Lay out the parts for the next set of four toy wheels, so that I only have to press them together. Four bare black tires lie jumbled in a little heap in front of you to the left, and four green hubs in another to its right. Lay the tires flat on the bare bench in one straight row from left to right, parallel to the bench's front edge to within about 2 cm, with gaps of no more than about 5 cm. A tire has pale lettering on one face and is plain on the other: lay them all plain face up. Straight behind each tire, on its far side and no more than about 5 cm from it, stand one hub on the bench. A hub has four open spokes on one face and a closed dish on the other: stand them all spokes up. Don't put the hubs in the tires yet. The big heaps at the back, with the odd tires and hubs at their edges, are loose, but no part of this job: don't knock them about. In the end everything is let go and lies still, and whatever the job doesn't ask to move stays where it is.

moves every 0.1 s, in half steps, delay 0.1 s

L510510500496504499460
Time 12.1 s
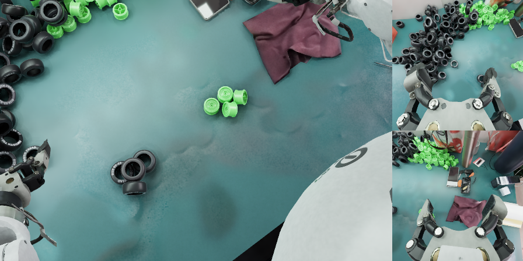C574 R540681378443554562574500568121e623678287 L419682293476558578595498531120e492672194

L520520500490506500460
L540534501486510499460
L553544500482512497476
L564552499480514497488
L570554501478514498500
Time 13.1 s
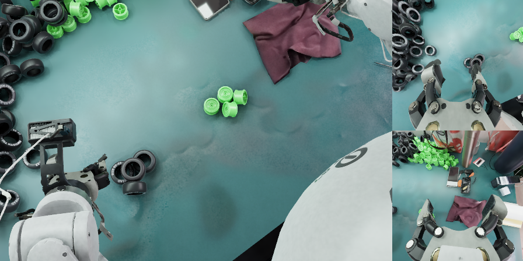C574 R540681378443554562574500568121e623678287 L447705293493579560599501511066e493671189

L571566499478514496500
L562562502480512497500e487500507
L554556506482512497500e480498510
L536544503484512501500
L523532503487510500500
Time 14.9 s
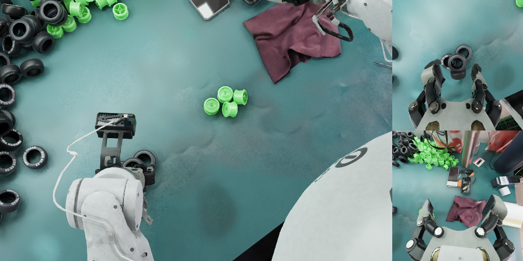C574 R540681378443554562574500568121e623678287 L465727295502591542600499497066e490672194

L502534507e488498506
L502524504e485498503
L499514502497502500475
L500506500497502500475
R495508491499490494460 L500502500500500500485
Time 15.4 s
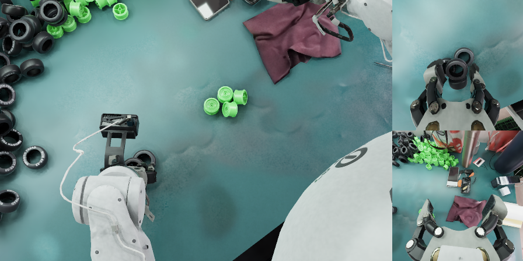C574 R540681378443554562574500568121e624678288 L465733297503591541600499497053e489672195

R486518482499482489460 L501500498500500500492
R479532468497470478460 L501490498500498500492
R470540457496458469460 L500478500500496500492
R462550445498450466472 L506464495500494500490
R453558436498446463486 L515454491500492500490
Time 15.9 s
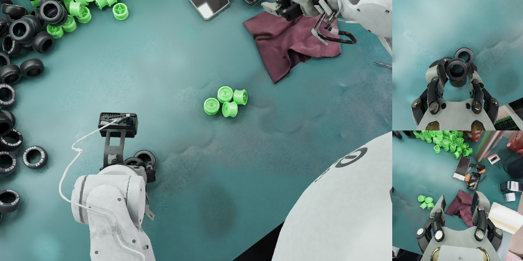C574 R534689369440566545552490585057e625676295 L465731296501591541600499498049e489672194

R446572423495444461500 L536462477500490500490e506494469
R440574418498442460500e471482574 L550472465500490500490e511490456
R438578414498442460500e455480574 L570490448498494499490
R442580418496440459500 L580498443498492499490
R445576424495442461500 L587508436498490499490
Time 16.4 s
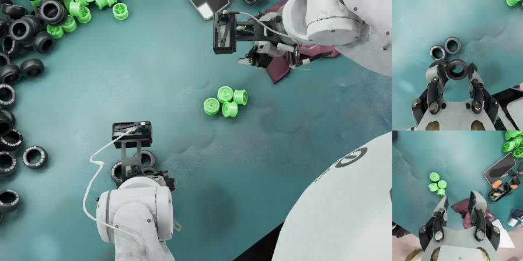C574 R520708348453587512498485599049e617672310 L476724288497592540600499508048e494670186

R444570429495446464500 L590514436500492497490
R454558442496450466500e413468554 L582520442498492496490
R461550452496452469500e418454563 L568522451500492497490
R476534479501462476500 L550518468500494497490
R481524485501474483500 L537518475497494498490
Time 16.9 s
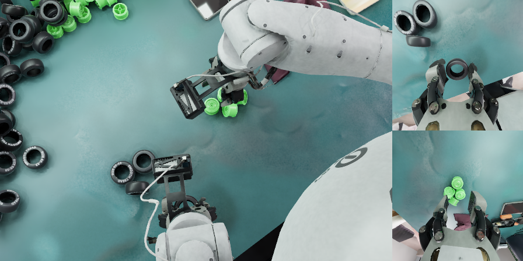C574 R509725333482598492450497587049e597667322 L494728275495592540599499516048e505665172

R489512491501488493500 L516508489
R494502495e491490511 L509504495
R497498498e497492510
R502498504
R504500505
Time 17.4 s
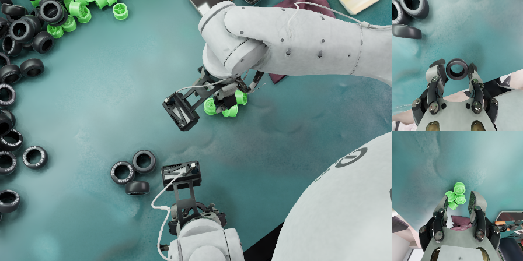C574 R507727330487599491443500582049e591664324 L497730273494592539598498518048e508663170

R502502504
hold
R497522500 L500516500500500503490
R493540499 L499532502
R492546494e493490509 L501538498
R490542487e492486514 L500534500
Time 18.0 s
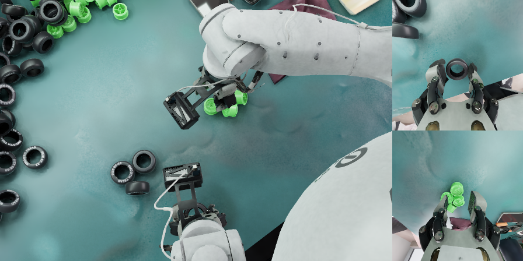C574 R507732332487599492444500583049e591664324 L497734273493592539598500518048e508664170

R497532498 L500524500
R500524503 L501516498
R497514498499500502478 L502506501500500500517
R495506494499500502478e496486515 L502502501500500500517
R495502491499498502486e497482518 L500490503501500498512
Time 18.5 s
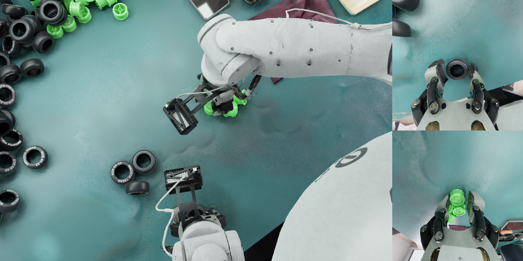C574 R506739331487599491444500583037e590662326 L497738272493592539598500519057e508664171

R500500500500498500494 L499478502
R502488504500500500494 L498460506504500485500
R500478503499500504494 L499448507508500473500
R498460499495500516504 L489448514514498463500
R499450494490502525500e558486527 L489458517515498451500
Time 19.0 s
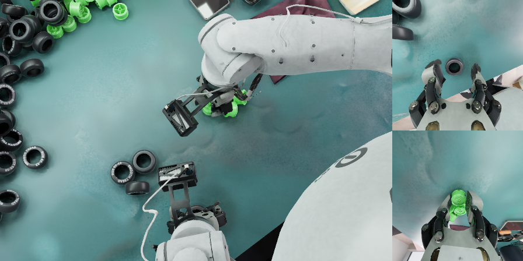C574 R505736330483598490443499582033e593660329 L499731274508590543597483518063e507664170

R500454490483504538500e585492520 L479458524515498448484
R501462488480502548500 L474456533516498447484
R507462481477504556490 L474452543517496445490
R509458472475504559490 L476452547517496442500
R510454467473504558490 L480452553517498442500e437514545
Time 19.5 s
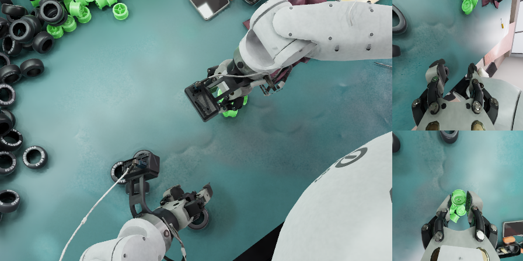C574 R504723326444579475447489584033e614659331 L499718283551566556573433512049e500667176

R511454466473504558490 L480452555517498445500e432510546
R509454462475504559490 L484458553515498448500
R509456459474504556490 L491460554513500447500
R507458455476502554490 L497460553514500450500e463508555
R506460459477502553490 L500462553515498454500e462502549
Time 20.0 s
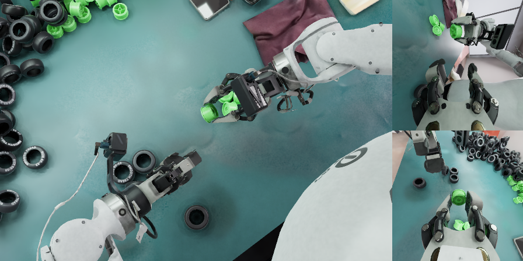C574 R504708316411529464458483589033e631660323 L498705297574522564529404500049e490671190

R501466460476504547490 L505478536508500466500
R493464457477502546490 L508484526505500474500
R491472460483500535490 L505488516505500486500
R488480470488502526490 L501498506e465488496
R491488483492502514490e484520478 Le463486489
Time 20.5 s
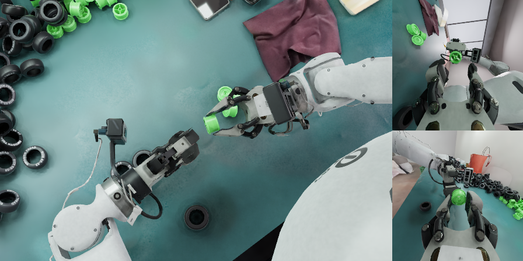C574 R504699309408486464467483593033e630666316 L499699305576499565505400492049e486672198

R494498488 L502506494
R497498498
R495496496
R495498496
R495498496
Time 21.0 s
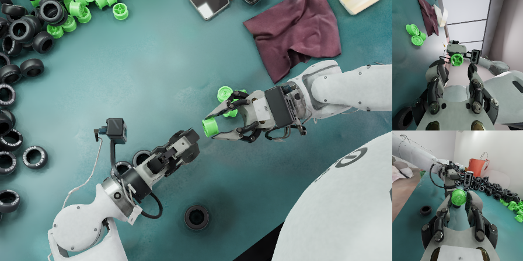C574 R504698307408482465468484593033e629668314 L499700304576499565505400493049e483670197

R497498498
hold
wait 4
R500500500500500500504 L514498511508502503500
L528498522515504509500
L533500523509504507500
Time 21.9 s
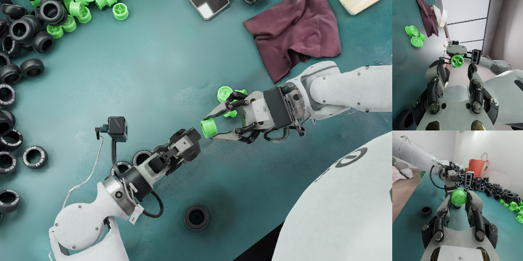C574 R503698307408482465468484593033e629668314 L501700305577499564508401488049e482670197

L528500516e485496506
L520500510e477492500
L518502503
L510500503502502501477
L506498502503502500477
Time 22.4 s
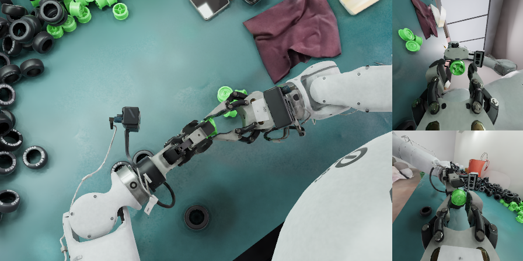C574 R503698307408482465468484593033e629668314 L506700309577499563510401486045e481670199

L503498502500500500486
L502500501500500500494e486494499
R501500498500498500516 L503500500500500500494e482492497
R501500498500498500516 L504500498500502500494
R511500506501502498511 L492500494499500502504
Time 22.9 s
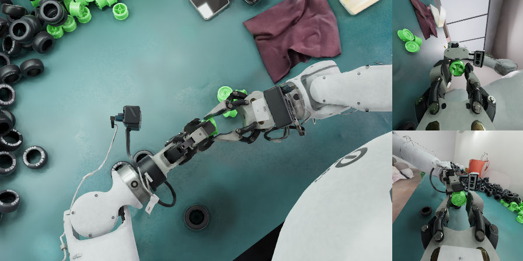C574 R503698307408481465468484593042e629668314 L506700309578498563510402485032e479669199

R519502512 L480500490
R534512524503508487500 L466506479495500514500
R546518535504516475500 L459516471490500525500
R552526540506522466500 L462520471487498543500
R552534540506526459500 L474526472482498552500
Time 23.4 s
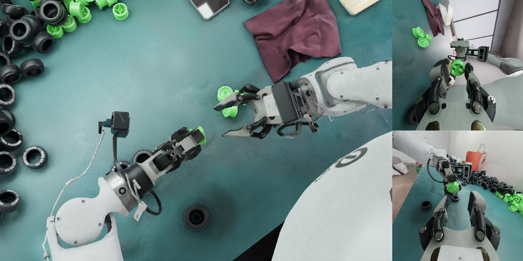C574 R509700311404493473474486596048e637663314 L499702305577513563524403491032e475666194

R557548547507528458500 L480530467479500563490
R559556551507526458500 L484538462476502570490
R557570557506526456500 L489540459478502571490
R552572560506528456500 L493546459478502571490
R542568553506526459500 L499552459476504567490
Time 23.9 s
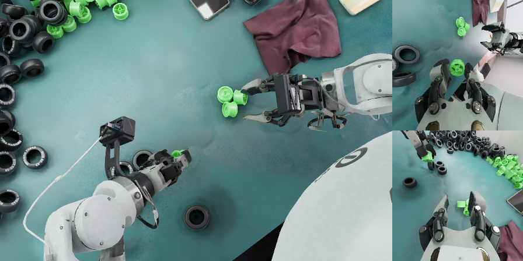C574 R522715325405532499495487599048e649655314 L490714296548568555576437512032e468658184

R530558543505522464500 L504552462477504566490
R518542532505518471500 L504550468480504558490
R505526519503516480500e490518487 L509550472482506549490
R498508506502508491500e494514488 L509542479485504536490
R497500500 L509534485490504525490
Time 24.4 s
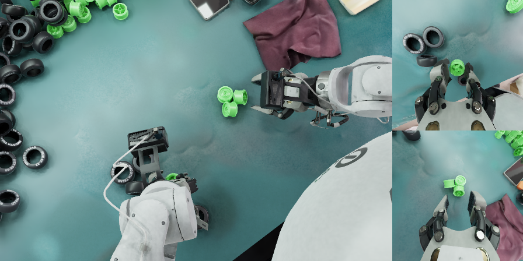C574 R528727334419557517508482598048e649656313 L487727287502592538597490520032e466659187

L505520491496504512490
L506510492
L502504494
L501504496
L501504496
L501504496
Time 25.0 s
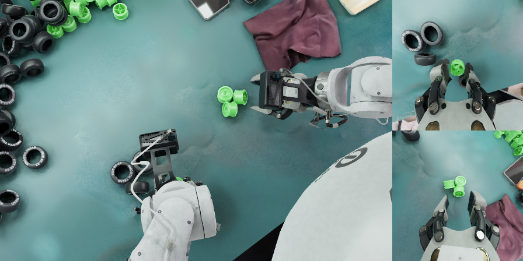C574 R528727334419557517509482598048e649656313 L487730286495593535598498519032e467660190

L502504497
hold
hold
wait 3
R492514504 L500518500500500503504
R482528507 L497534500502500504500
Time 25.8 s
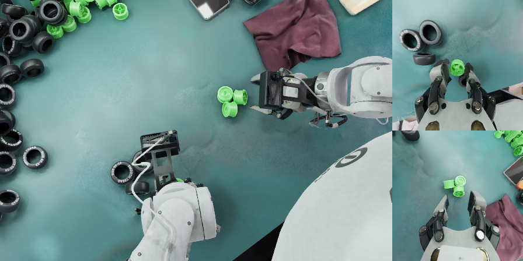C574 R528728334420557517509482598048e648657312 L487731286495593536598499518032e467660190

R477534507 L501538498
R477534507502502501500 L502536497
R482526507 L503526500
R488520503 L501518498
R490510503500500500479 L503508500502500501516
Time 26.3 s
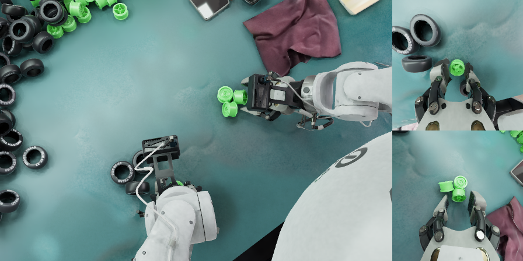C574 R524736336420557519510481598048e643662311 L487739286493593536598500518032e469661190

R494504501500500500479 L503504500500500500516
R497500500500498500486 L504490498502502501511
R498500499500498500494 L503478500
R498488499498500499495 L496462499504504508500
R501478498498500496495 L487450500506508515500
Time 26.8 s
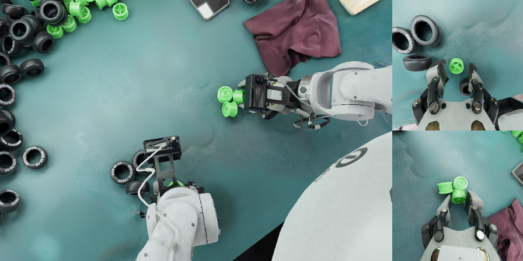C574 R522736336420557518509482598033e641663311 L486735285491592538599503517046e467660189

R506464495495502486504 L471454495508510519500
R516456492494504475500 L455462493508510519500
R515460487491506463500 L440474489507510518518
R517474485488508453500 L433482489508508516518
R512478479487508452490 L445492493508506516511e491476473
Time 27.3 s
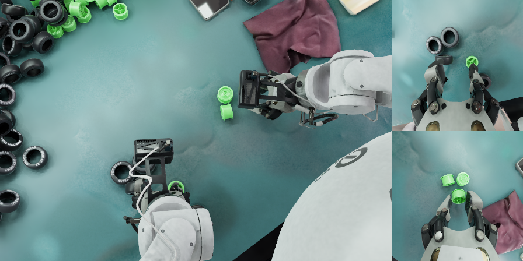C574 R527730333438577516510487599033e640662314 L476727284481588544598516509057e462654185

R510478470484508452490 L464500495505506514500
R514484465484508452490 L485502496502504507500
R516488467485508453490 L492502497
R516494467486508456490
R516496469487508457490
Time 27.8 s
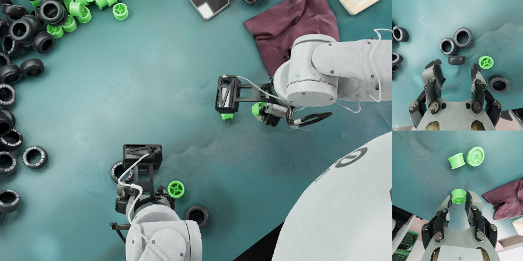C574 R533728324481598506515497599032e622666320 L469727283476584548597523507064e461651181

R516500482493502464490e419408614
R521502506500500470490
R512504507501502486490
hold
hold
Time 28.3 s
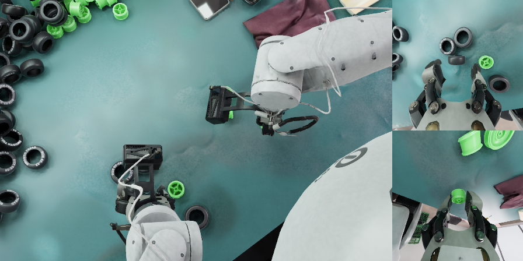C574 R537728319505600499518500598032e607653337 L469727283476584548597524506064e461651181

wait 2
R500516503504500501505 L495516506
R498532503508500503500 L490532510
R498538499 L489538511
R501536493e488488509 L491538511
R501524496e485480516 L494532511
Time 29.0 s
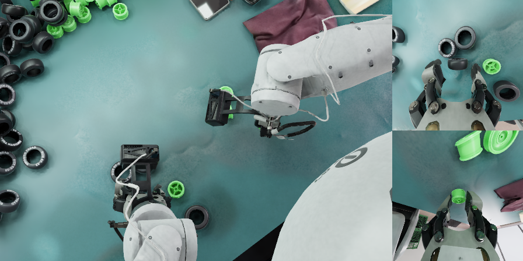C574 R536734319503600502519497598032e607654336 L467733285476584548597524506064e462653183

R501514506 L497524508
R498506503500498500517 L499512504500500497477
R500502497500498500517 L500506503500500497477
R498490496499500502512e494476518 L500502503500500500485
R497478498496500502500e497466523 L500500503500500500491
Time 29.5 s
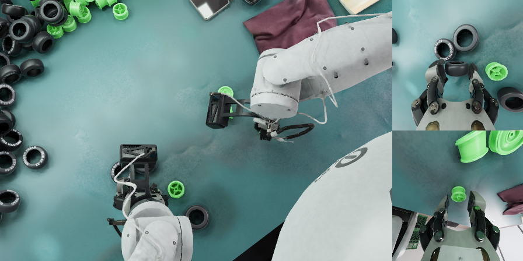C574 R537737319503600502518497598047e606651338 L466737286477585548597523506050e463655184

R494460505488502509500 L500488503503500500492
R493450502481506515500 L500478503504500498492
R481450495471510521500 L509460505515504494490
R468452486465512526500 L518450506525510491490
R455454480463514525517e530494500 L539458508530514490490
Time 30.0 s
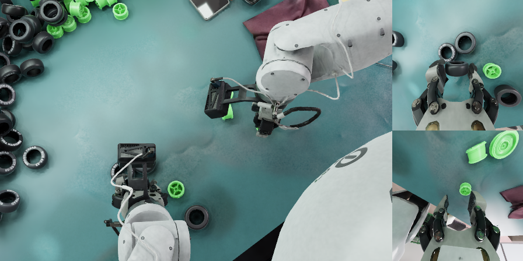C574 R532726316490598483521518596048e611647341 L467731287480581555598521506049e462653181

R445454473462512523517e515502497 L559466512536514490490
R435458470463512525511 L583478514538516487490
R430464463463512525500 L595482518539516485490
R433476456464510523500 L604490520537516485490e548528484
R437482454467510523500 L607494525535516487490e556538493
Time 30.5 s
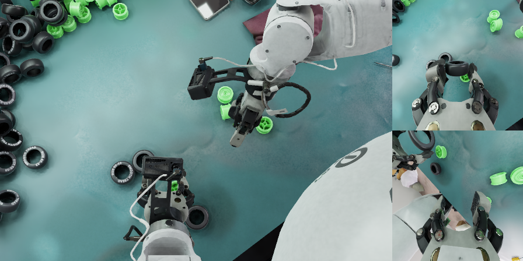C574 R516715307466582454521555581065e614649339 L485722293497557582599510497048e466650174

R457492464473508519500 L590494524534512486490
R471498472476506514500 L574492522533512487490
R487502487487504507500 L551492516527510491490
R496502495 L536494513522510492490
L515498507511506496490
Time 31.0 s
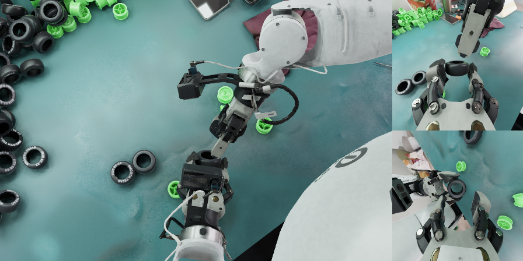C574 R508714301454567442517571568065e612655335 L505719299512529595599502486048e475658174

L503502502
hold
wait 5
R495508491498498499500
R491516483498498496500
R492522478
